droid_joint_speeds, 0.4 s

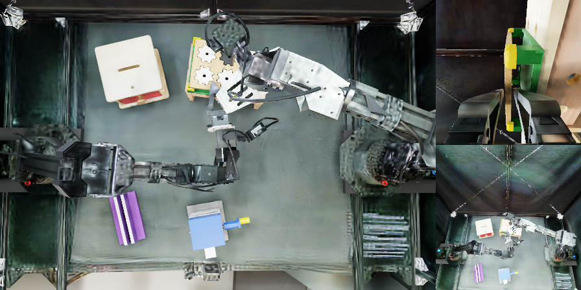R joints -21 6 -10 -2 81 33, 154 -60 251, 12 18 -98, -61 79 6, 11. L joints -4 45 -10 85 98 -35, 182 -3 160, 100 9 2, 2 0 -100, 13. Camera -2 2 884, 6 -2 -100, 0 -100 2

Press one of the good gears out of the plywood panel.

[-0.14, 0.23, -0.14, 0.06, -0.01, -0.01, 0.88, 0.00, 0.00, 0.00, 0.00, 0.00, 0.00, 0.78]
